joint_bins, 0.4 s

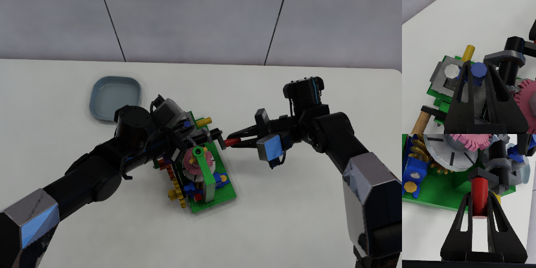R joints 18 119 -94 33 62 -98, 367 -61 133, -5 91 -41, 74 31 59, 16. L joints -36 106 -74 -3 -7 9, 388 43 157, 60 -62 -50, -72 -69 0, 15. Camera 71 4 894, 38 1 -93, 3 -100 0

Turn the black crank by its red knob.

128 146 66 171 127 129 1 128 128 128 128 128 128 27
